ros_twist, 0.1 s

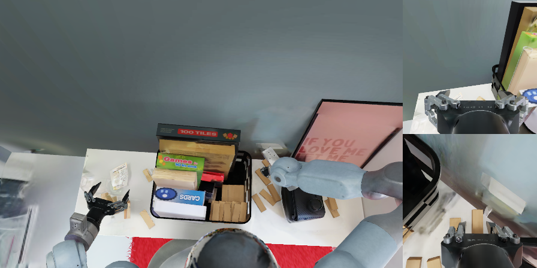R 440 -236 19, 33 -2 -94, 55 -81 21, 45. L 305 339 221, 80 -21 -56, -24 -97 1, 104. Camera 73 39 1284, 37 1 -93, 1 -100 0

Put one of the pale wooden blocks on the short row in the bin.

right_twist: {linear: {x: 0.005, y: 0.001, z: 0.001}, angular: {x: -0.02, y: -0.01, z: -0.03}}
right_gripper: {position: 0.012}
left_twist: {linear: {x: 0.000, y: 0.000, z: 0.000}, angular: {x: 0.00, y: 0.00, z: 0.00}}
left_gripper: {position: 0.104}
